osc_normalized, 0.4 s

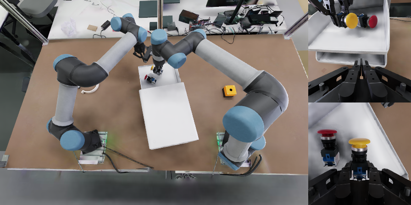R 437 -1 271, 0 0 -100, 91 -41 0, 27. L 556 101 231, -75 -35 -56, -34 93 -12, 1. Camera -43 -1 1033, 32 4 -95, 0 -100 -5

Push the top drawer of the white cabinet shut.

[-0.373, -0.054, 0.309, 0.000, 0.000, 0.000, 1.00, 0.000, 0.000, 0.000, 0.000, 0.000, 0.000, 1.00]
